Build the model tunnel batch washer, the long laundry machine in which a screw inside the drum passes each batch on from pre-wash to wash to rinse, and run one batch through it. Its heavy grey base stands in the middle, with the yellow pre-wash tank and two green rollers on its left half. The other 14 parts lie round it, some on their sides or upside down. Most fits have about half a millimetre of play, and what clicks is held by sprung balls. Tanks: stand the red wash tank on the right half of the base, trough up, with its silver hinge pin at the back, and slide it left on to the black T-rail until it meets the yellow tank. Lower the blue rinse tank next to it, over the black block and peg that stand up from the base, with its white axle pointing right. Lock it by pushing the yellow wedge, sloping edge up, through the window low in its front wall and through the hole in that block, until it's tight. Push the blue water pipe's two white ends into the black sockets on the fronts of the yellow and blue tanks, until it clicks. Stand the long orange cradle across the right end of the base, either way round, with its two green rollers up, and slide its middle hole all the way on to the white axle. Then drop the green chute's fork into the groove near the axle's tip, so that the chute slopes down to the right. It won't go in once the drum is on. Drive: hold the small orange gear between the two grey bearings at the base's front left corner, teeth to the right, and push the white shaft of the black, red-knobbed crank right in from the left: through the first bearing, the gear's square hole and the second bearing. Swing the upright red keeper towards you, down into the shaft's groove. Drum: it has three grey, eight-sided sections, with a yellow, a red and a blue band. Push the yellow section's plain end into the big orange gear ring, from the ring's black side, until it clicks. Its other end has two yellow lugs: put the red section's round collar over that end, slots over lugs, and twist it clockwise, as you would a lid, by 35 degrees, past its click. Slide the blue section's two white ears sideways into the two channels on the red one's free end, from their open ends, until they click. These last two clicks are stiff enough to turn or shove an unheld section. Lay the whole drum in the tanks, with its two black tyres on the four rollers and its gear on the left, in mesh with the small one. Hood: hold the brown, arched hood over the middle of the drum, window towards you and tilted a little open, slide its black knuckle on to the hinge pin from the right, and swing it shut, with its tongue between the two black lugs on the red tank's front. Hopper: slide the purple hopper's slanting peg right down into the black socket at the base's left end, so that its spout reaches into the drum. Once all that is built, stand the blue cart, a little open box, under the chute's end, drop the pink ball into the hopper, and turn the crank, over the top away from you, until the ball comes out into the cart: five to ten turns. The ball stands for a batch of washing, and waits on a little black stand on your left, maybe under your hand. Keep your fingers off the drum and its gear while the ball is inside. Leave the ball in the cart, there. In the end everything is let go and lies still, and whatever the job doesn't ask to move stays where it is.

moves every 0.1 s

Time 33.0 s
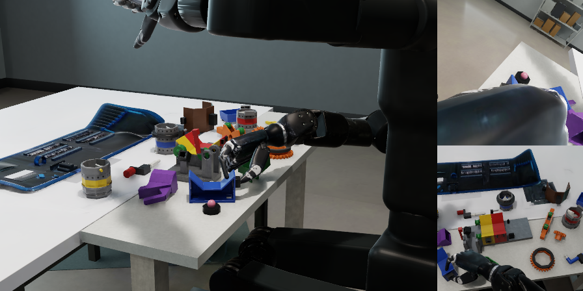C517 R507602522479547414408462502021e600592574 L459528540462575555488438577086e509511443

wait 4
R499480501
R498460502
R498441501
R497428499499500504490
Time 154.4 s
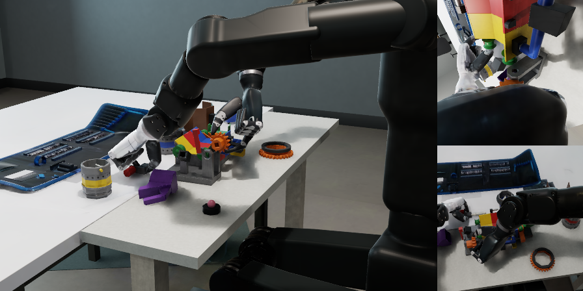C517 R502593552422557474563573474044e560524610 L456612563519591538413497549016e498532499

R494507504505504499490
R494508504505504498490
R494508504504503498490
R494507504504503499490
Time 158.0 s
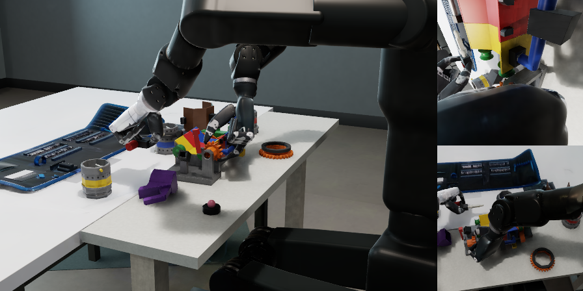C517 R498598553422562486563574476044e557523603 L459593561522589540414498552016e497516490

Re498493497 L508437465506500501490
Re498492497 L514452452505498500490
L517463444503496500490e514460445
L523482439501494497490e517470449
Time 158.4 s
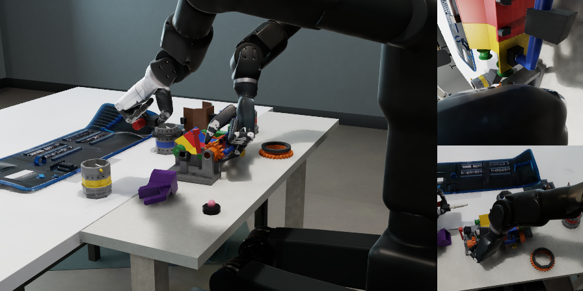C517 R498598553423562486563574476044e557522602 L467578543523587544413497550016e500502471

L528494440500493495490
L531512447498492493490
L532529450495492492490
L529544470492498492490
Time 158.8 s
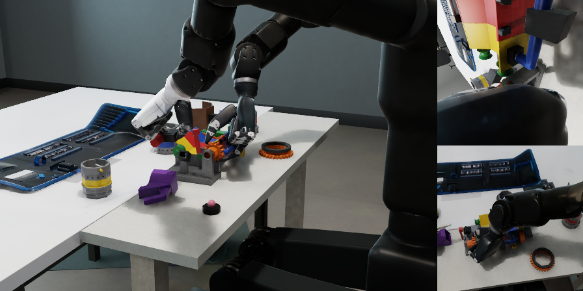C517 R498598553423562486563573476044e557521602 L478583524526587543409506542016e504499458

L526554487489502493490
Re498495496 L519543507492504496490
Re498494496 L517529520495504497490
L509514515498502498490
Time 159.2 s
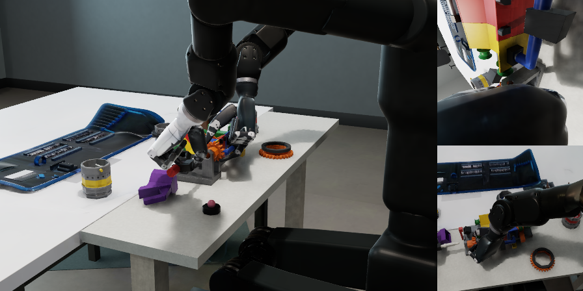C517 R499598553423562486564573476044e556520601 L485597526532589533412516544016e500505465

L504506508
L500502501e499499505
hold
hold
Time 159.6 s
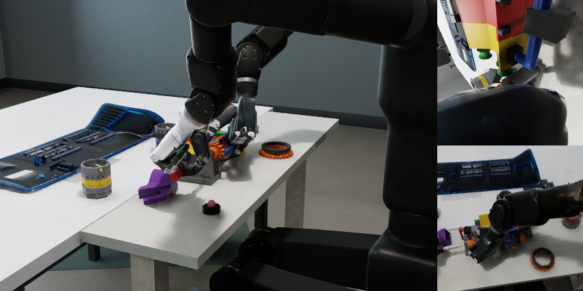C517 R499598553423562486564573476044e556520601 L486599526533589532412517544016e499506468

L499498502
L499499502
hold
hold
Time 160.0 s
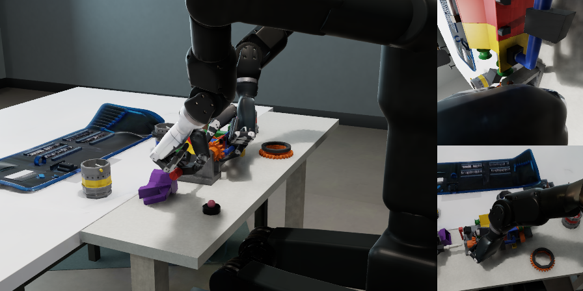C517 R499598553423562486564573476044e556520601 L486599526533589532412517544016e499506468

hold
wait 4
R498500500
R497500501
R498500500
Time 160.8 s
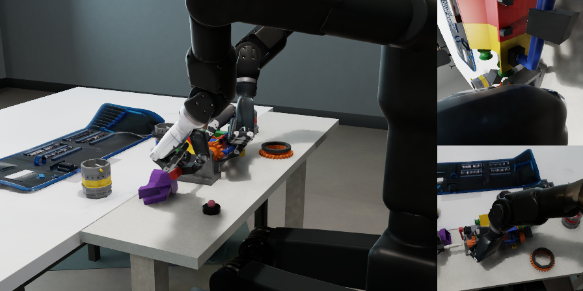C517 R498598553423562486563573476044e556520601 L485599526533589533412517544016e499506468

hold
hold
hold
L502499501500501501490
L503498503
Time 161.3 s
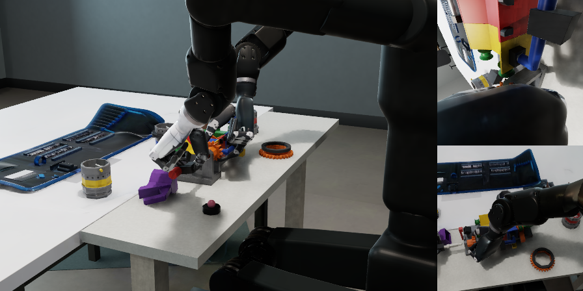C517 R498598553423562486563574476044e556520601 L485598527532589533412516544016e499506468

L503499505
L503500506
L503501506
L503500506e499496512
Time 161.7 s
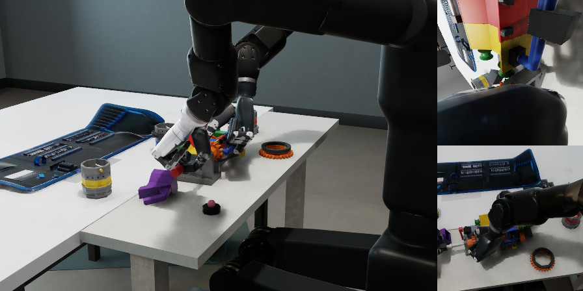C517 R498598553423562486563574476044e556520601 L486598529532589533412515545016e499506470

L503500505e499495512
L503499504
L503499503
L502500502
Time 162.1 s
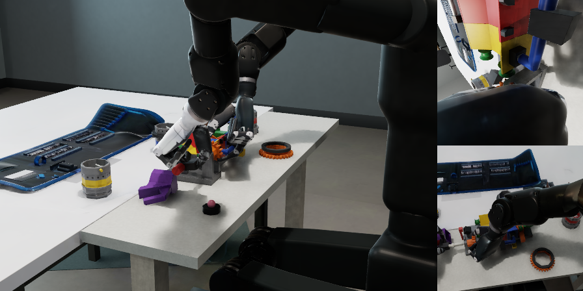C517 R498598553423562486563574476044e556520601 L487598530532589533412515545016e499505473

L503501504
L503501505
L503501504
L502500501
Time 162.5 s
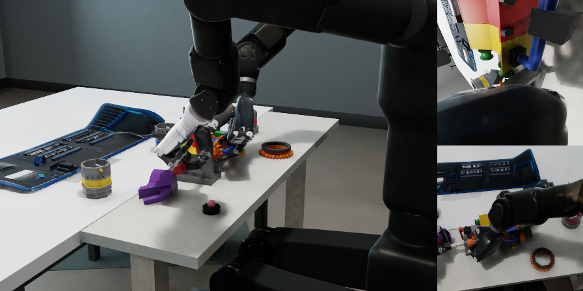C517 R498598553423562486563574476044e556520601 L487598532532589533412515545016e498505474

hold
hold
hold
hold
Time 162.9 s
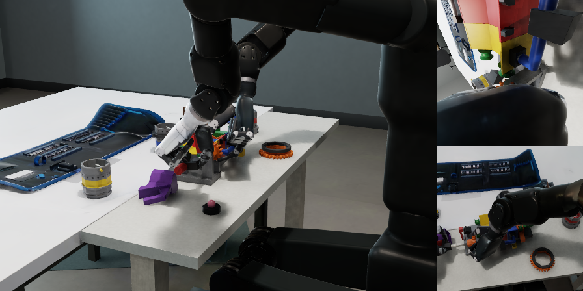C517 R498598553423562486563574476044e556520601 L488598532532589533412516545016e498505475

L500501501
L501501502499501501490
L502501504
L503500506
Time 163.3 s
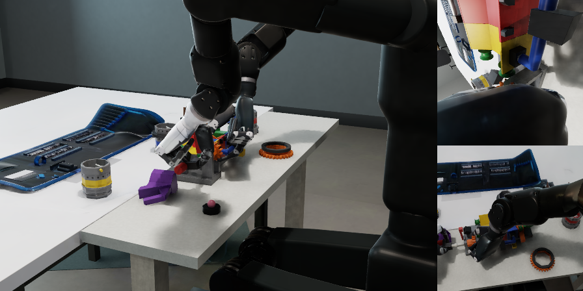C517 R498598553423562486563574476044e556520601 L488598532532589532412515545016e498505475

L503500505
L502500502
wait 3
L501501501
L501501502
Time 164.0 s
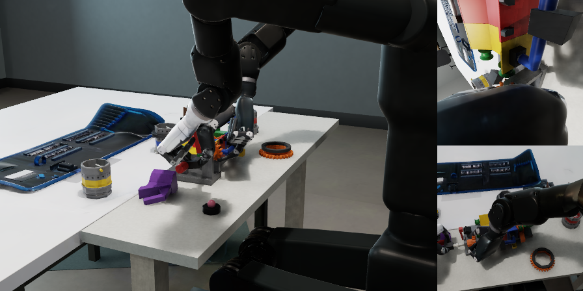C517 R498598553423562486563574476044e556520601 L488598534532589532412515546016e498505477

L502501503
L502500503e500496510
L502500503e500496511
L502500504
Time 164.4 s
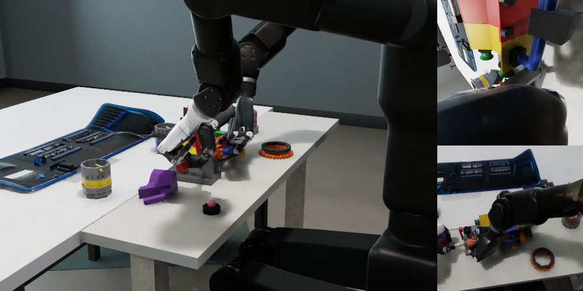C517 R498598554423562486563574476044e556520601 L489598535531590531412515545016e498504479

L503500506
L503500506
L503501505
L503501505
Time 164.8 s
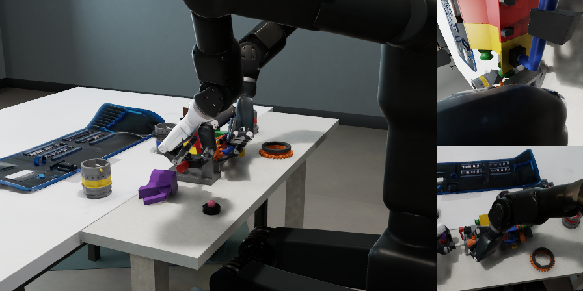C517 R498598554423562486563574476044e556520601 L489598535531590531412515545016e498504480

L503500504
L503500504
L503500504
L502500504
L502500503
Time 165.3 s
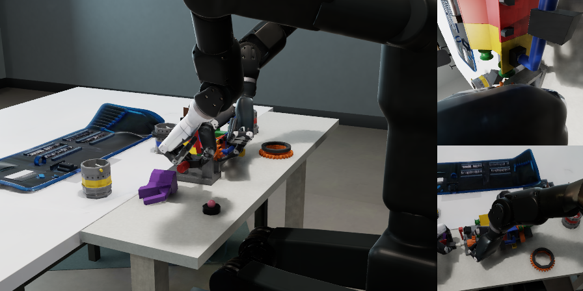C517 R498598554423562486563574476044e556520601 L489599536531590531412515545016e498504481

L502500502
L501500502
L501500502
L501499502
L501499502
L501499502
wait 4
L501500502
L502500504
L502500505
L503499506
L502499505
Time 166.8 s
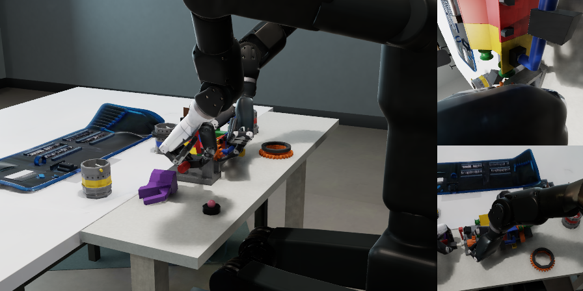C517 R498598554423562486563574476044e556520601 L489599536531590531412516544016e498504481

L502499504e500498507
L502500503e500498507
L502499503
L502499503
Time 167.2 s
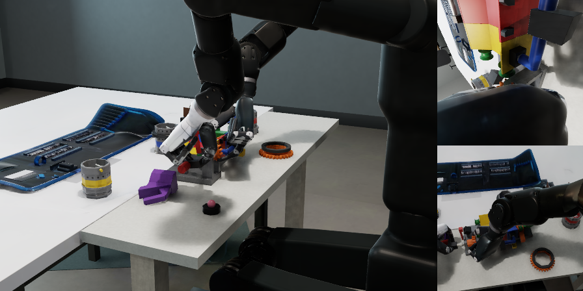C517 R498598554423562486563574476044e556520601 L489599536531590531412515544016e498504483

L502499503
L502499503
L502499503
L502499503
L502499503
L502499503
L502499503
L502499503
L499499496500500500490
L496499490
L496498492499500501490
L497499495
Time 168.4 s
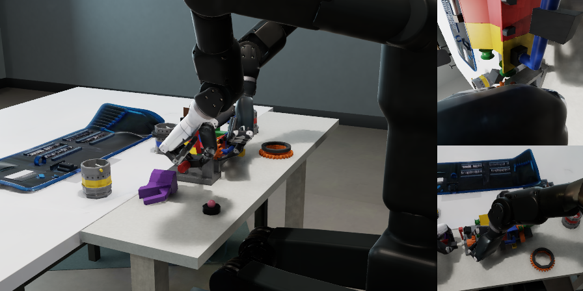C517 R498597553423562486563574476044e556519601 L489598537531589532412515546016e498504482

L497500496
L497500496
L497501495
L497503496
L499503495496499495490
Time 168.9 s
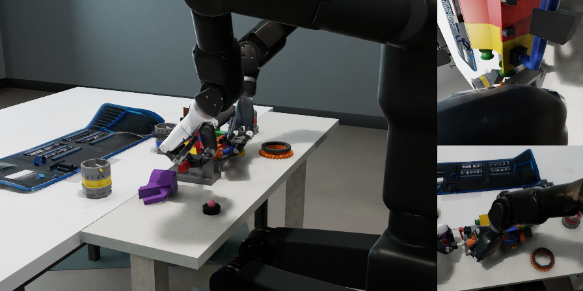C517 R498597553423562486563574476044e556520601 L489599537533589531412516545016e498503483

L500502495494499489490
L499500496495499490490
L499499496496499493490
L498498496498499497490
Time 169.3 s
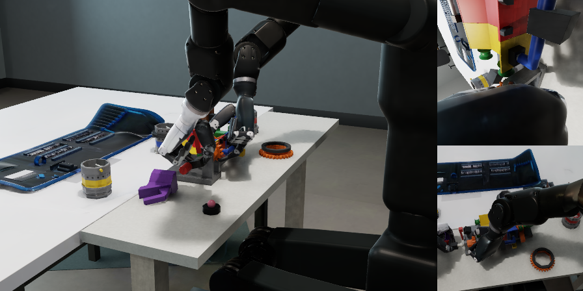C517 R498598553423562486564573476044e556520601 L490599537543587526415528544016e498502484

L498497496499499501490
L498498497501499506490
L498500497503499509490e499505492
L500502498504500511490e498509493
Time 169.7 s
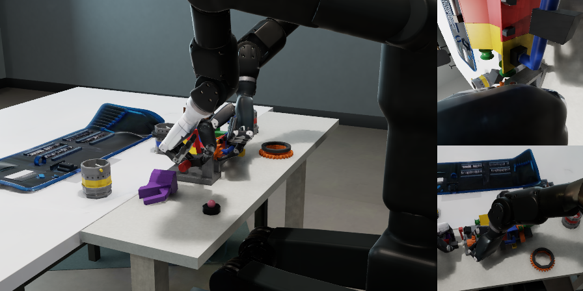C517 R498597553423562486564574476044e556519601 L490598537536589528413521545016e498502484

L500503498505500512490
L500504497504500512490
L500504497503499511490
L501503497502500508490
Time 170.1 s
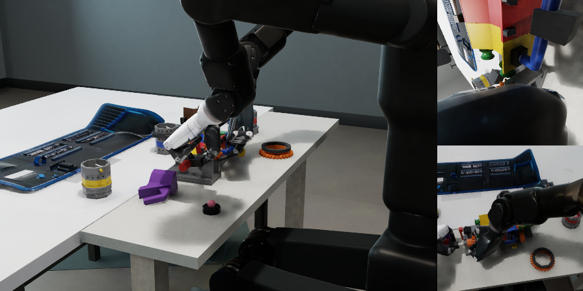C517 R497597554422562486563574477044e556520601 L490598538521591535411503546017e497507483

L502503497501500504490
L500501496499500499490
L497499496497499496490e501490502
L497500496495499491490e502486503
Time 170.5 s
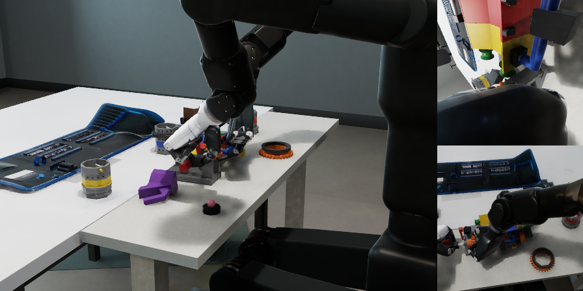C517 R498598554423562486563574477044e556520601 L490598538523591535411506545017e497507483

L496499496494499488490
L495499495496499493490
L495499495
L495500494
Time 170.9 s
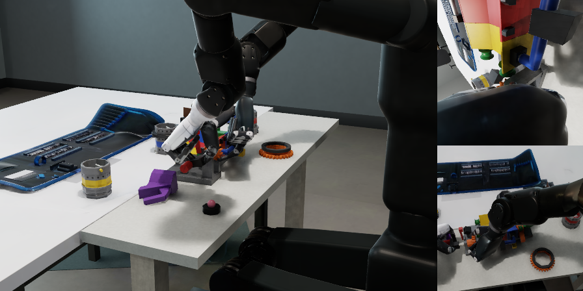C517 R498597553423562486563574476044e556520601 L490598538532590531412515546017e498504484

L495500494
L495500494
L495500494
L496500495
L497501496
L498501497
L499501498
L499501498
hold
R500500500500500500530
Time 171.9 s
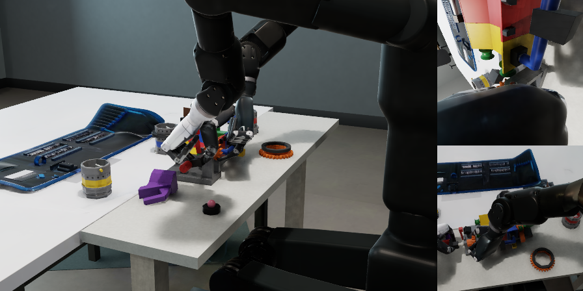C517 R498597553423562486563574476044e556520601 L490598537532590531412515545017e498503483

R500500500500500500530
R500500500500500500520
R500500500500500500505
hold
